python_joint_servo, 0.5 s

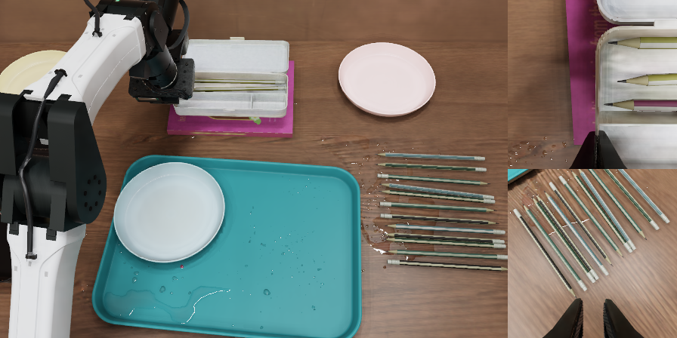R joints -44 99 78 -71 -34 -95, 285 -390 165, 36 44 -83, 78 -63 0, 15. L joints -9 143 128 -59 -1 -7, 547 175 70, 27 -2 -96, -3 -100 1, 2. Camera 1 -14 729, 52 5 -85, 4 -100 -4
right.servo_j([-0.763, 1.737, 1.363, -1.245, -0.596, -1.664])
right.gripper.move(0.015)
left.servo_j([-0.149, 2.499, 2.234, -1.026, -0.025, -0.114])
left.gripper.move(0.002)

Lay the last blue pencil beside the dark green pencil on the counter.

right.servo_j([-0.763, 1.710, 1.333, -1.256, -0.605, -1.670])
right.gripper.move(0.014)
left.servo_j([-0.132, 2.573, 2.315, -1.032, -0.011, -0.098])
left.gripper.move(0.000)
